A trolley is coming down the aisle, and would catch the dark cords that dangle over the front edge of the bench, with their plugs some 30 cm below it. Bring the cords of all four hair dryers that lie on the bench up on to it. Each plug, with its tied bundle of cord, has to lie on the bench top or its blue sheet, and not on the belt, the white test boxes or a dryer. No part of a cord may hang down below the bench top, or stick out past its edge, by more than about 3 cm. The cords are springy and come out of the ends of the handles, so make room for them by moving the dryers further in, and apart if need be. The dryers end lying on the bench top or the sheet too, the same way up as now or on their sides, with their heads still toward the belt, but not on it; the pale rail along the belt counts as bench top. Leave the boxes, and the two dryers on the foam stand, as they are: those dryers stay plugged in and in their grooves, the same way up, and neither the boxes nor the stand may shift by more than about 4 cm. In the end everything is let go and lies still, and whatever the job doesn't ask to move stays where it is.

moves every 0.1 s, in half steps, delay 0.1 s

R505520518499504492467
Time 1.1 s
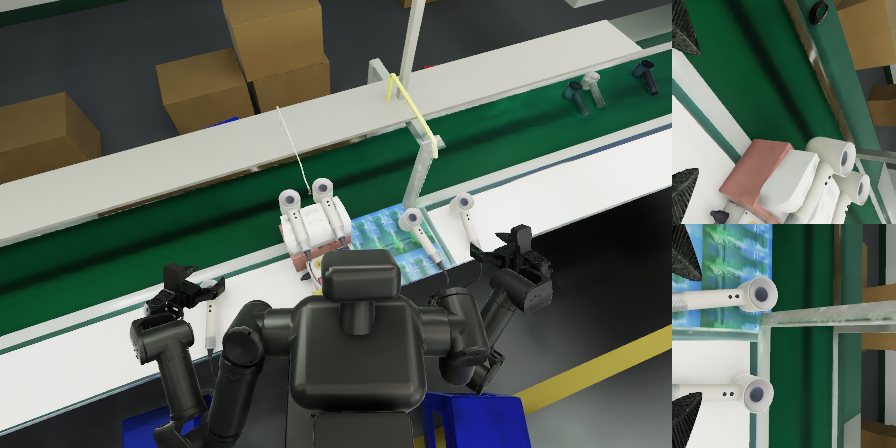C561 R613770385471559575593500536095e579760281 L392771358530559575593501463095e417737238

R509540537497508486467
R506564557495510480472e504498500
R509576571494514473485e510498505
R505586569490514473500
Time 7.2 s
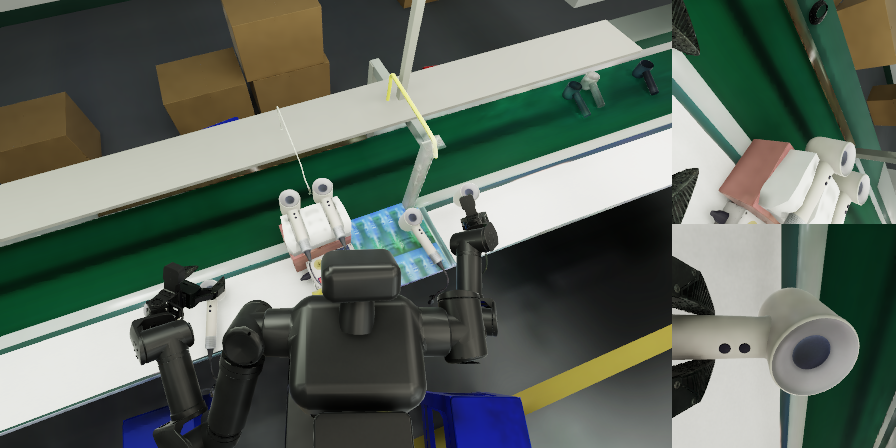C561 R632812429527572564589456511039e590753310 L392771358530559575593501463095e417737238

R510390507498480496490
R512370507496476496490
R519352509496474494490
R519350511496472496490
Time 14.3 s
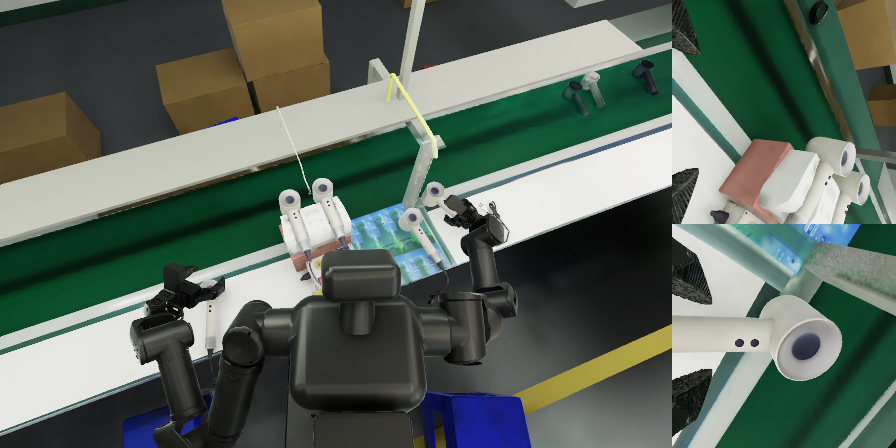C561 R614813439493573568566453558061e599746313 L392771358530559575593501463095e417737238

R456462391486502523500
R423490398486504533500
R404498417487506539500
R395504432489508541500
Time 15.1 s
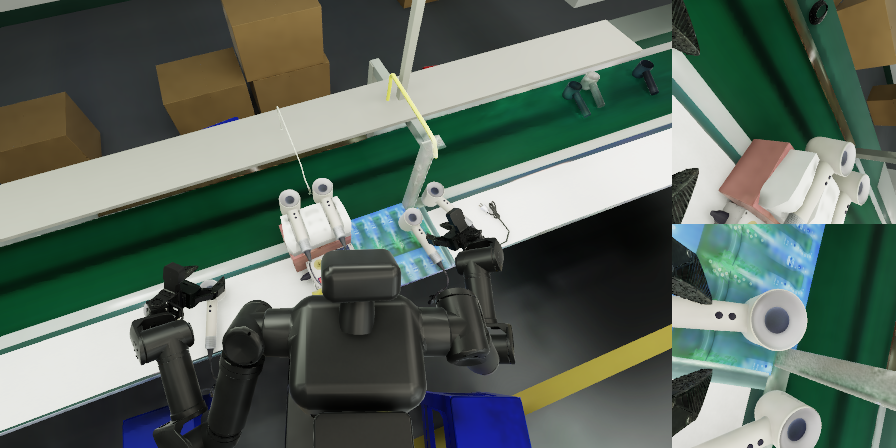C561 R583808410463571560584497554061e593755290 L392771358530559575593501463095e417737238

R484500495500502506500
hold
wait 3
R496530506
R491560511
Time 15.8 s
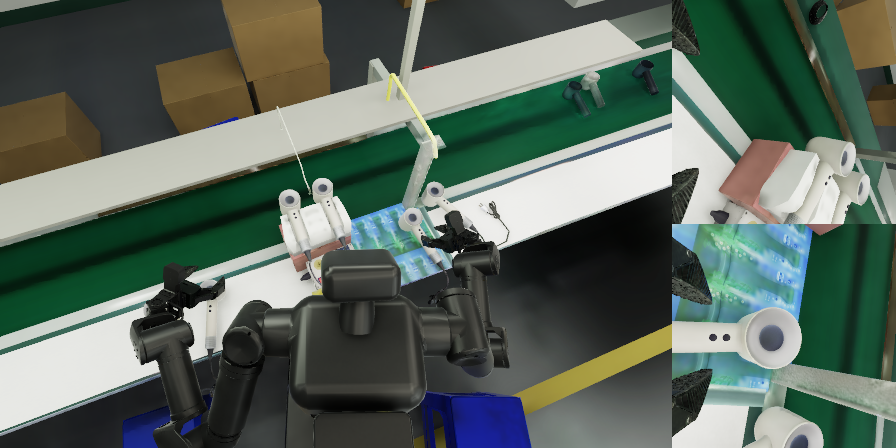C561 R581809410462570561584499554061e590756290 L392771358530559575593501463095e417737238

R487584511496502502500
R487584515
R489572515
R489562511500502500500
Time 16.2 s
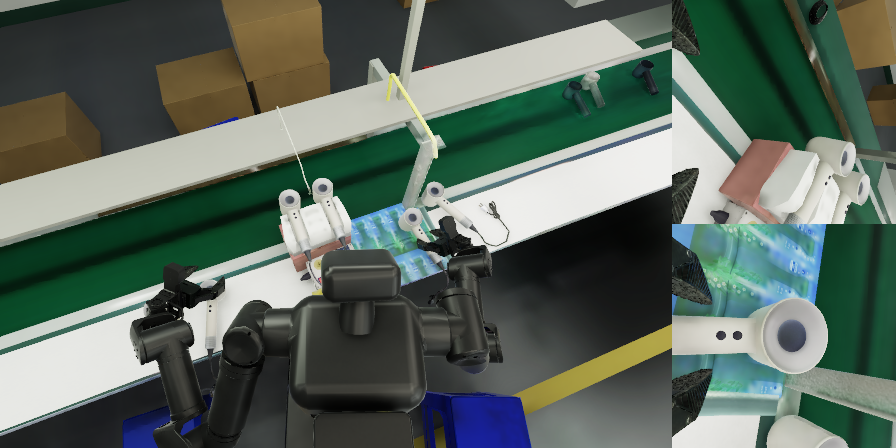C561 R579826413462571560585500553061e587758292 L392771358530559575593501463095e417737238

R493534508500502500460
R494514500498500500460
R500500502500500500460
R500500500500500500462
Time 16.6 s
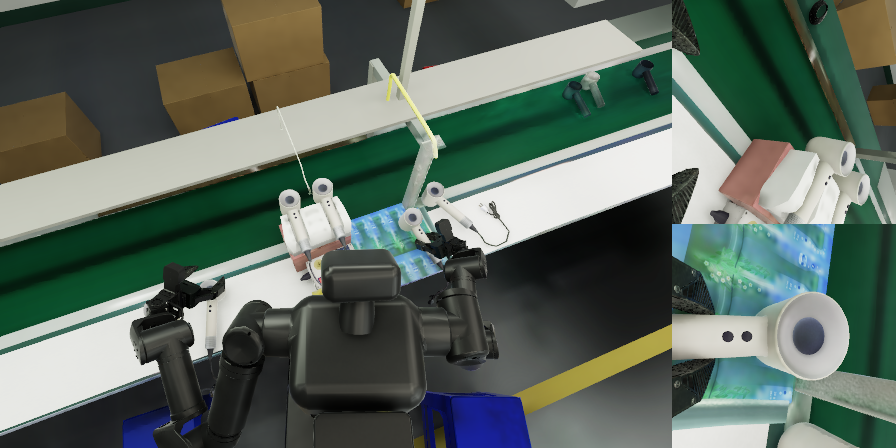C561 R578830414463570561585500552038e585758294 L392771358530559575593501463095e417737238

R500500500500500500462
R498500500500500500462
R500482500
R500462502e519494493
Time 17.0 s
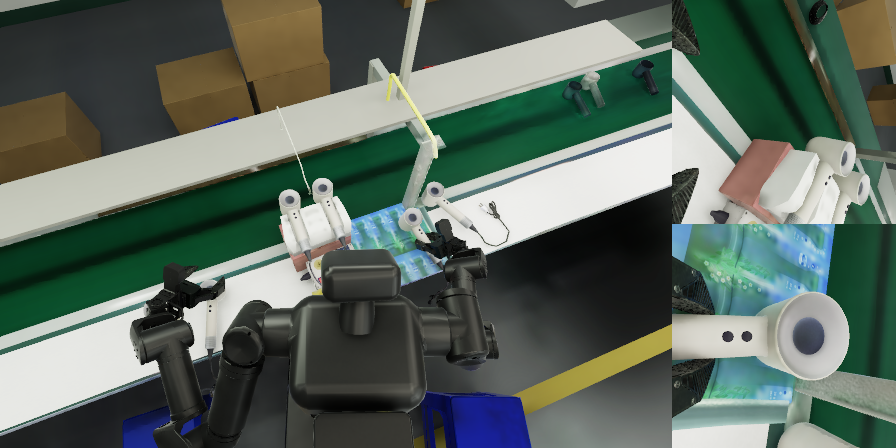C561 R578830413463571560586501552038e586758294 L392771358530559575593501463095e417737238

R500440504e523492492
R502428506
R500426506
R499428508
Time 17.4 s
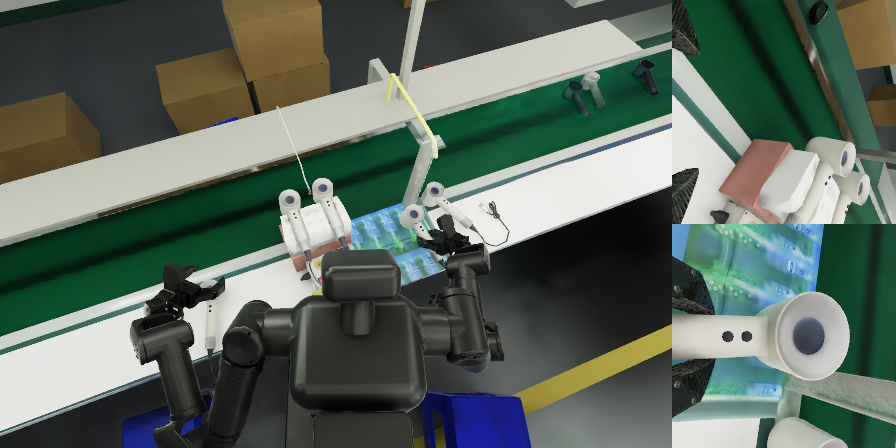C561 R578819413463571560586501552038e588757292 L392771358530559575593501463095e417737238

R501454508
R502478506
R502492502
R500492502
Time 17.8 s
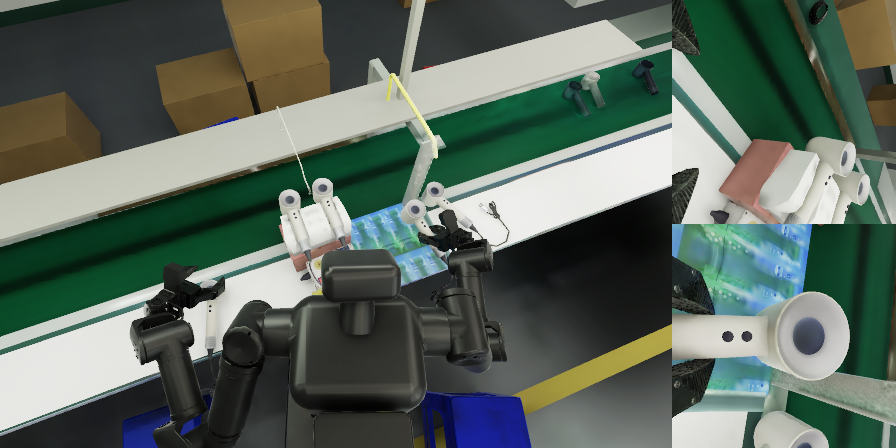C561 R578814413463571560585500552038e590757292 L392771358530559575593501463095e417737238

R500492504
R500492504
R502492504
R500494504
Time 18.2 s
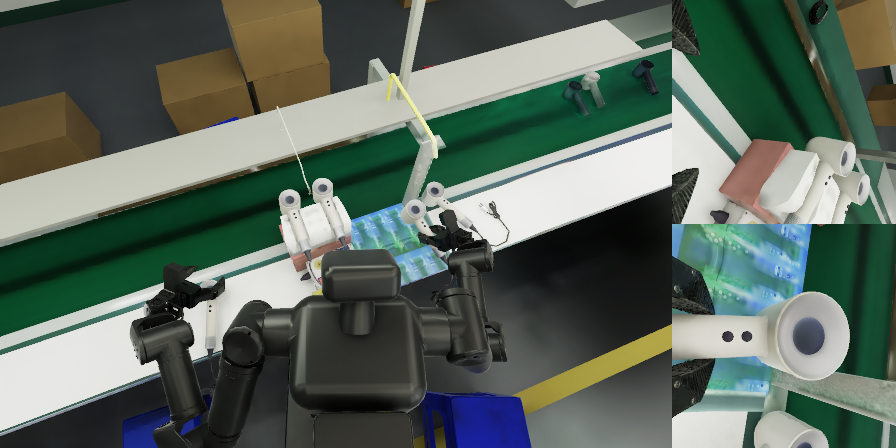C561 R578813413463571560585500552038e590757292 L392771358530559575593501463095e417737238

R500496502
hold
hold
hold
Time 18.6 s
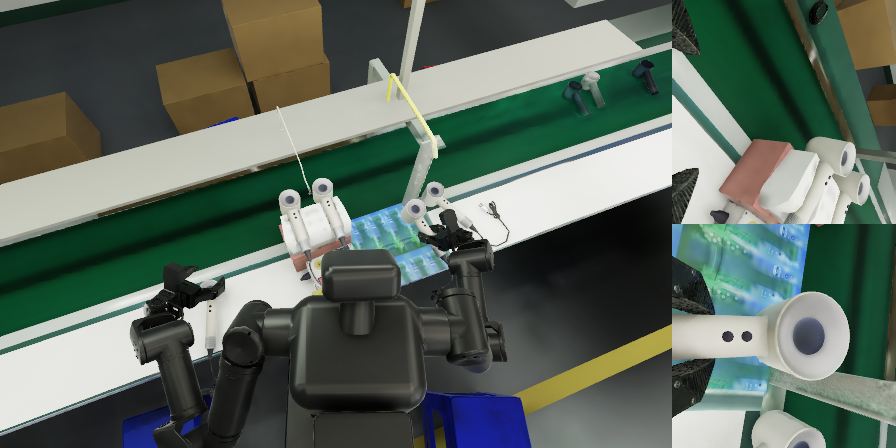C561 R578813413463571560585500552038e590756292 L392771358530559575593501463095e417737238

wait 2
R498468494500496500490
R497436488500492500490
R499396484500490498490
R498378478500488498490
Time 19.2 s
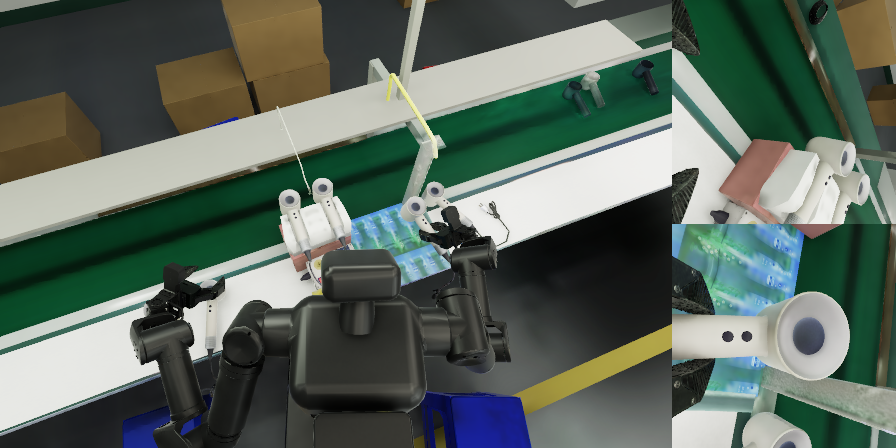C561 R577801411460571558583502556038e594754293 L392771358530559575593501463095e417737238

R493358485502486496490
R495356492502486496490
R494350500502486496490
R496352502500488496490
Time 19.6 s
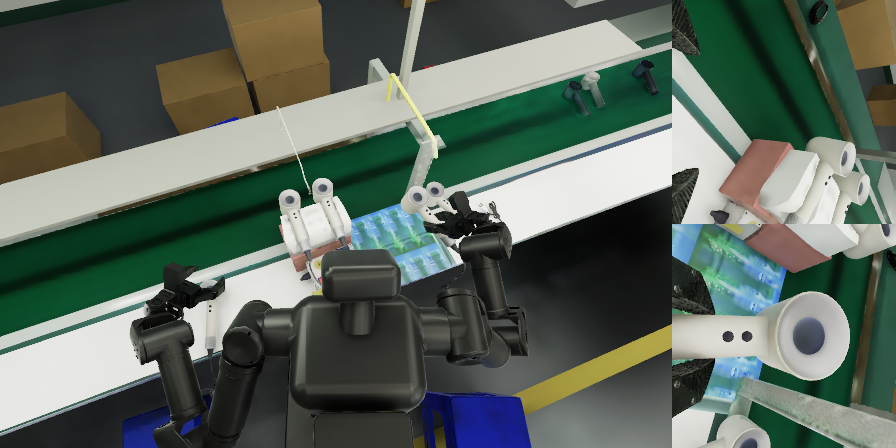C561 R575774407454572553577502564038e605746299 L392771358530559575593501463095e417737238

R496350506502488494490
R494350506502486494490
R478366523502480494490
R465380542502474496490
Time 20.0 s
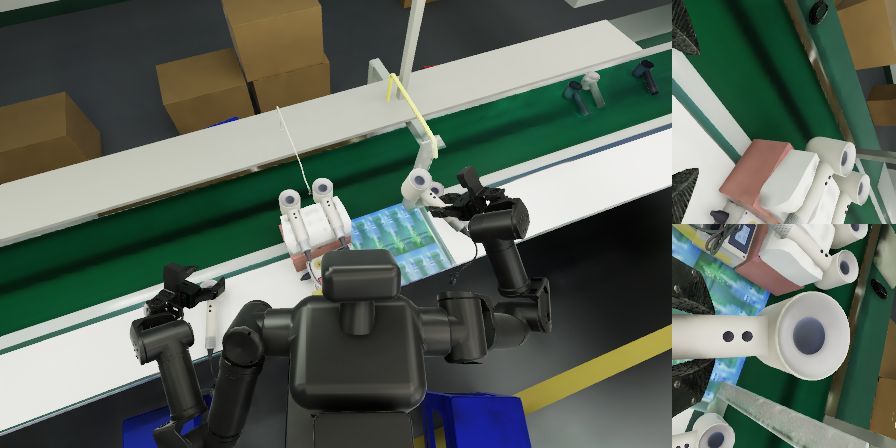C561 R571745408450573547568501573038e614732314 L392771358530559575593501463095e417737238

R447424574500478498490
R439454602502482498490
R425488599500482498490e443474600
R422506589500484496490e436486588
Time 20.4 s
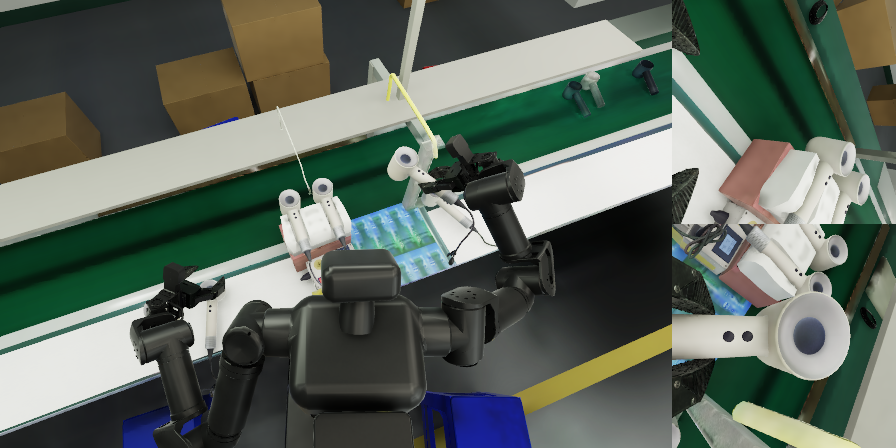C561 R559736424444574538556500583038e611721332 L392771358530559575593501463095e417737238

R423540567496488494490
R432564549493492491490
R456578531493496491490
R473584518494498494490
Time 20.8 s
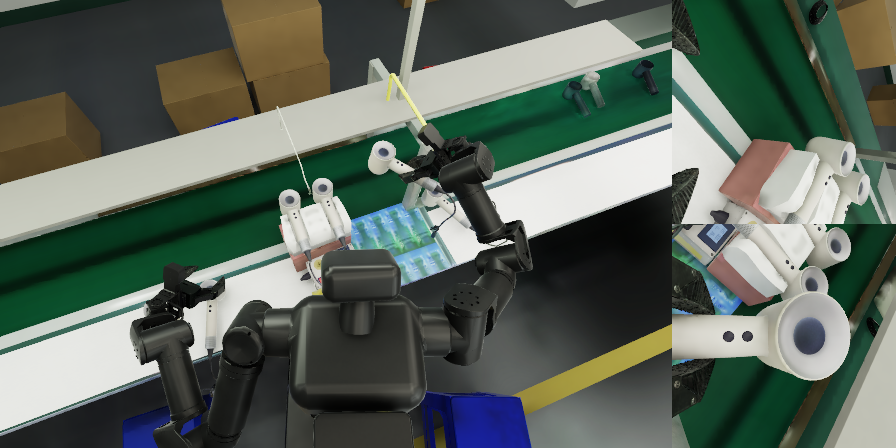C561 R546747434446578532550500587038e602722341 L392771358530559575593501463095e417737238

R529568492498506500490
R571556467500512504490
R599550455502518502490
R600558449500518502490
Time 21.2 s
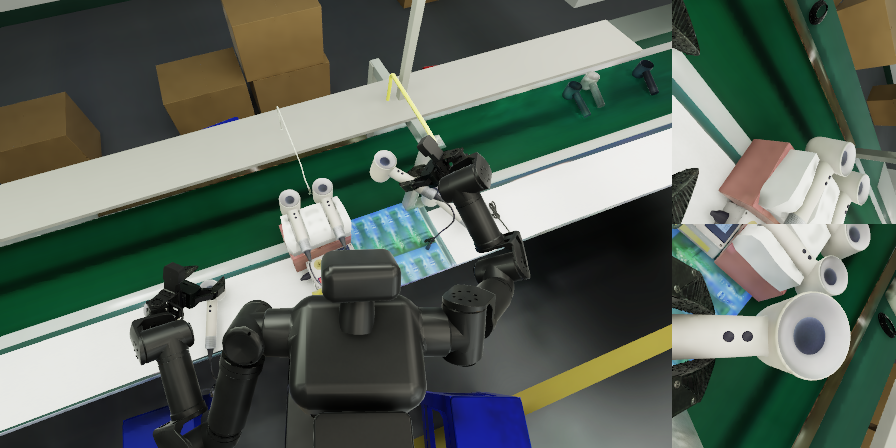C561 R556757431447577537556499583038e604728333 L392771358530559575593501463095e417737238

R582582444498514502490
R572602447496514500490
R554618448494512500490
R543622455494510502490
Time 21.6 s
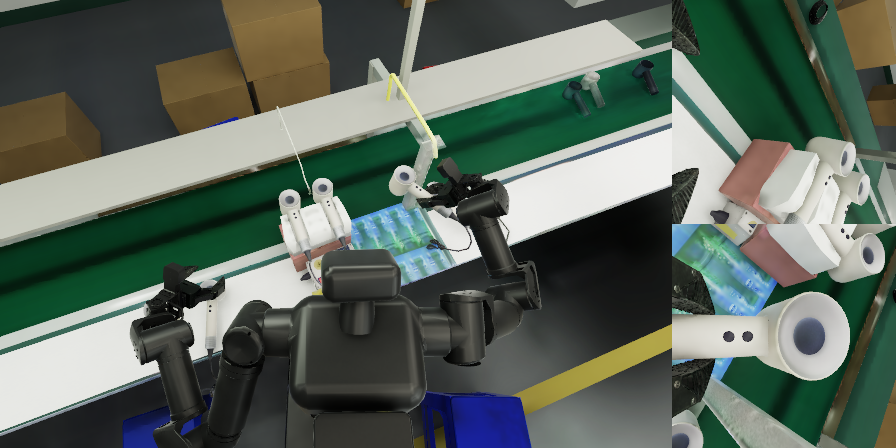C561 R570773422451576542563498578038e608737318 L392771358530559575593501463095e417737238

R515626465496508502490e470554442
R490630473496508502490e455556457
R448616474496506504490
R430602473496506502490
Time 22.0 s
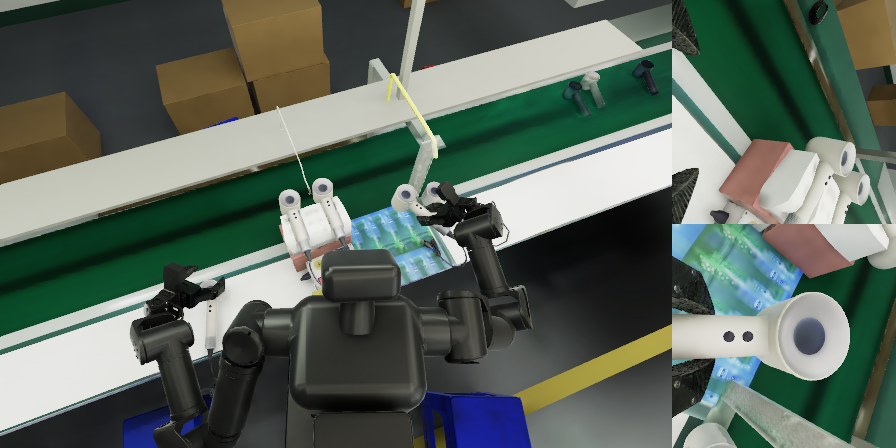C561 R569795418453576544567498574038e603746308 L392771358530559575593501463095e417737238

R418592474
R416590474
R425584489
R428580501498500500490
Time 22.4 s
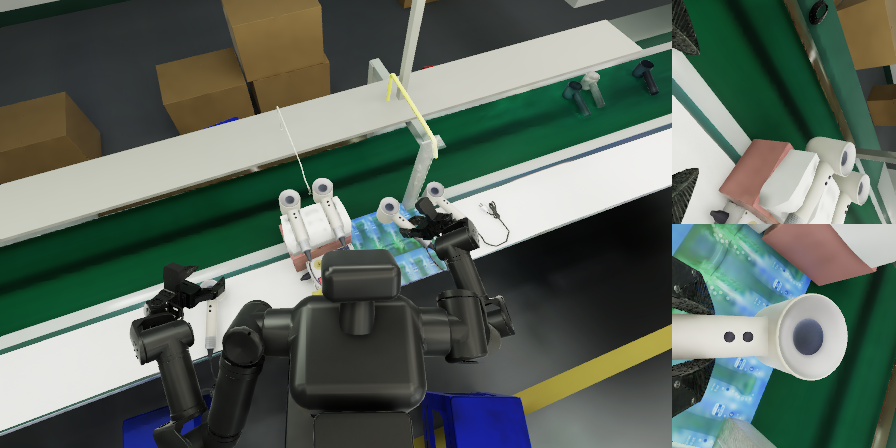C561 R554812415453576544567499574038e593753305 L392771358530559575593501463095e417737238

R439562514502500500490
R442548520
R458536523502500498490
R464528522
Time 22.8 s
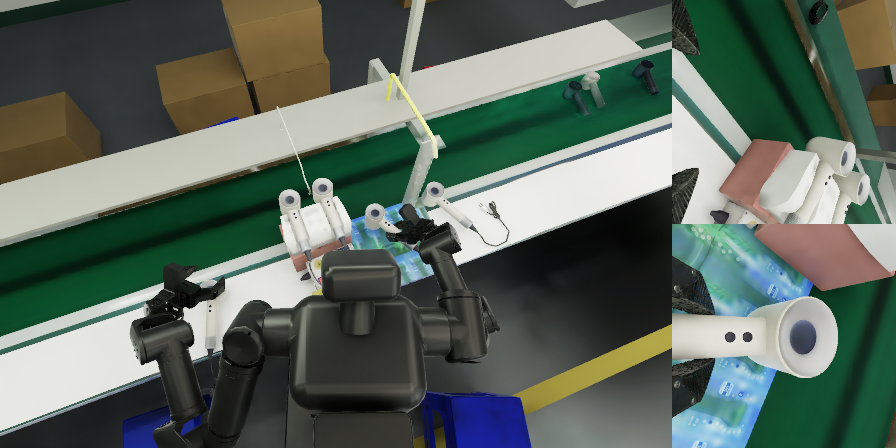C561 R544822419453576546568497574038e586756308 L392771358530559575593501463095e417737238

R477516512
R490508503
R498504500
R500504498
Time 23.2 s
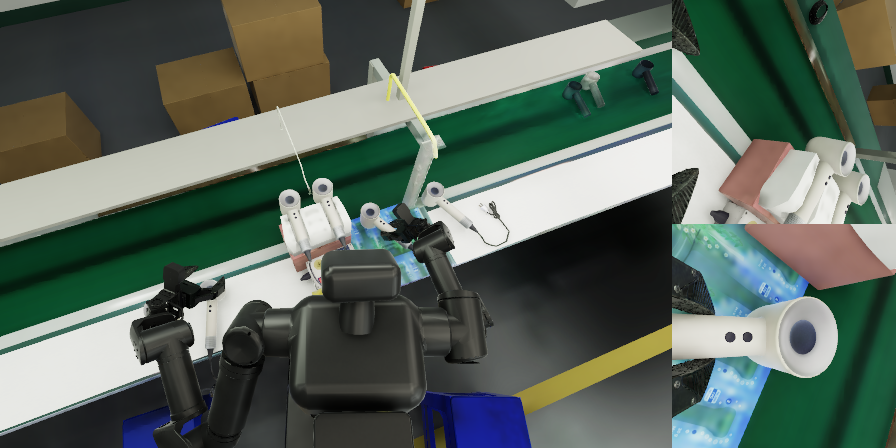C561 R541823421453575546568497574038e583756310 L392771358530559575593501463095e417737238

R500504498
R498504498
R498504498
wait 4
R502508498
R502514496
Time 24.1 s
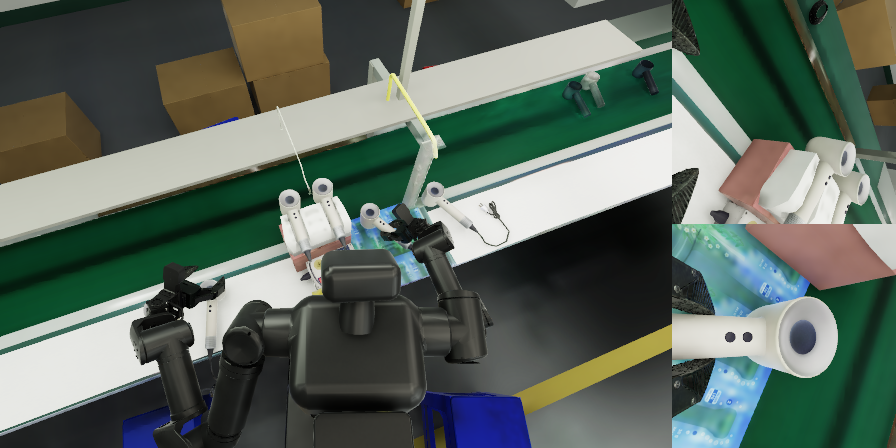C561 R541824421453576546567497574038e583756310 L392771358530559575593501463095e417737238

R502514496
R500508498
R500506498500500500527
R500504498500500500527
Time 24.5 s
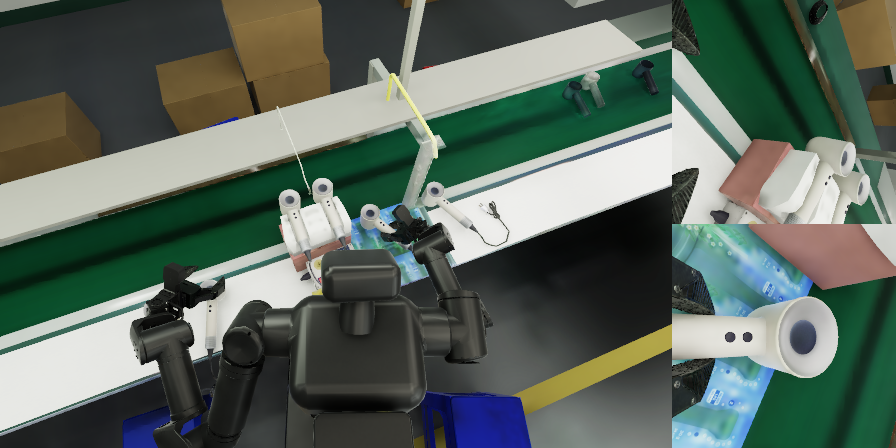C561 R541825421453575546567496574039e583756310 L392771358530559575593501463095e417737238

R502504496500502500524
R502506496498502500511
R502506494
R502504498
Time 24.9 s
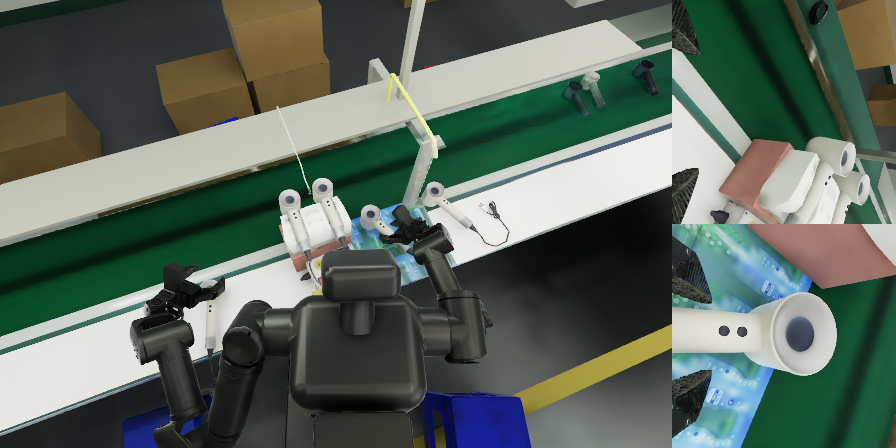C561 R541826421454575547568496574063e583757309 L392771358530559575593501463095e417737238

hold
hold
R504472494498500502500
R509444489
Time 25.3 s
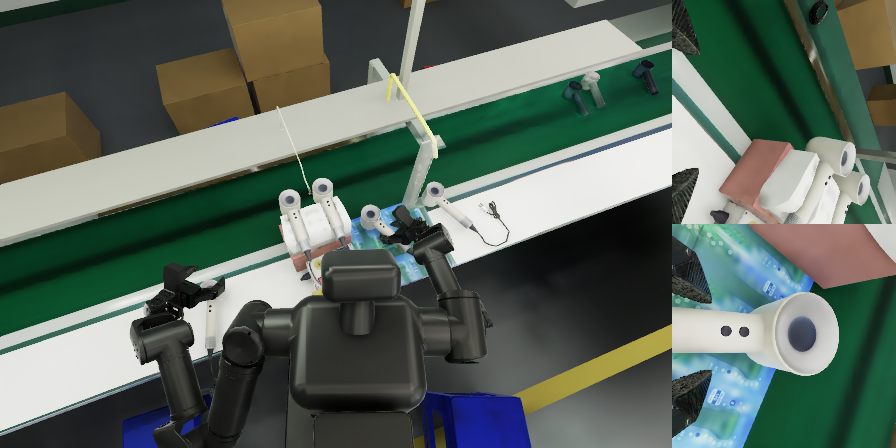C561 R541825420453576545568498574063e584756309 L392771358530559575593501463095e417737238

R529412480500500502500
R547402463498500504500
R569400455500504502500
R578404447502506500500
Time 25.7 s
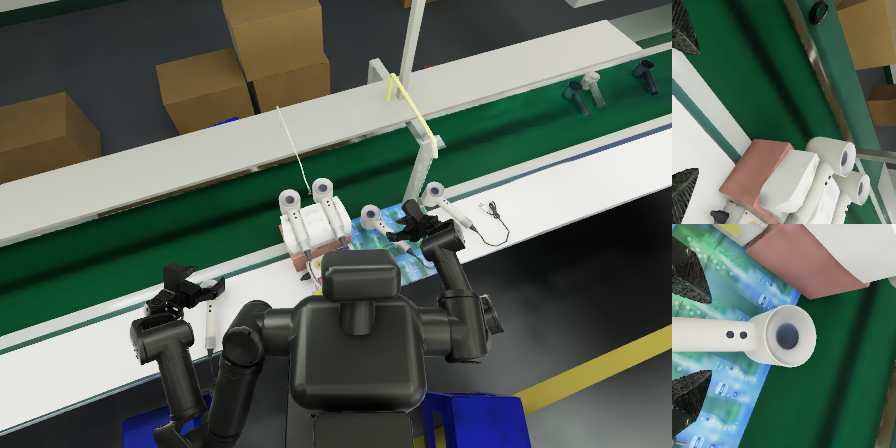C561 R549806413451575545568501573063e591754303 L392771358530559575593501463095e417737238

R590418442504512500500
R598428441504516500500
R603438437502520500500
R607442437504522502500
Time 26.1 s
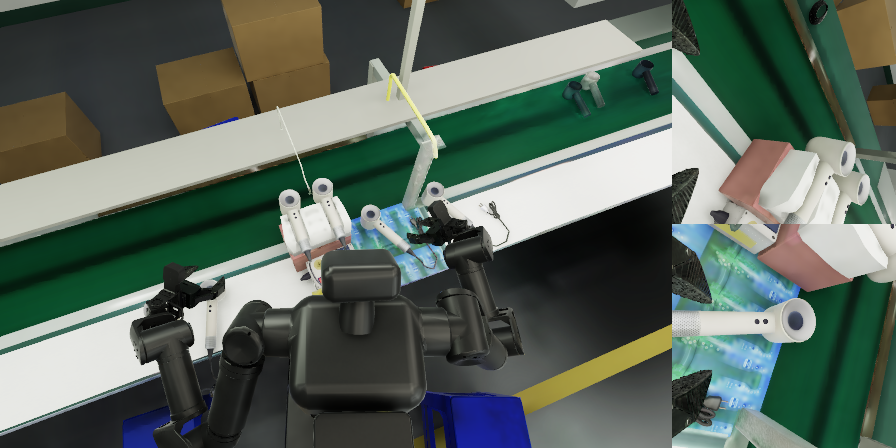C561 R568789402456573551576500565063e599751290 L392771358530559575593501463095e417737238

R609446438504522502500
R611452436502524502500
R607454437504524502500
R605458439504524502500
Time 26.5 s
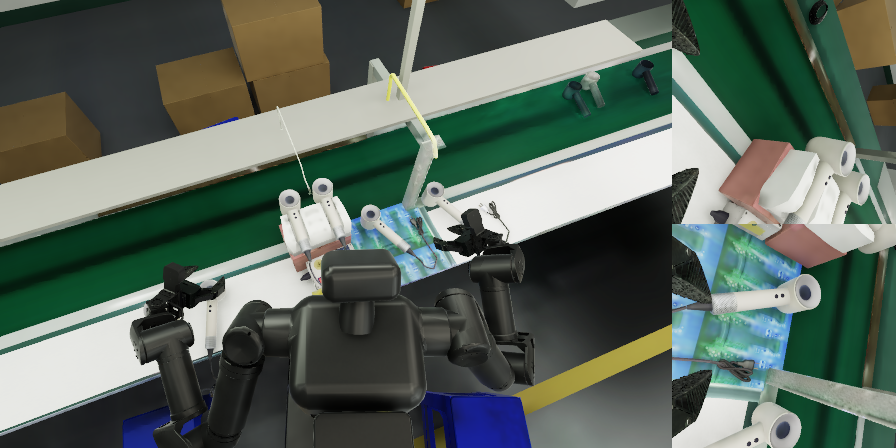C561 R589778391463571560585500553063e601749276 L392771358530559575593501463095e417737238

R588466450502520502500
R571474461502516500500
R538486479502510500500
R513496491
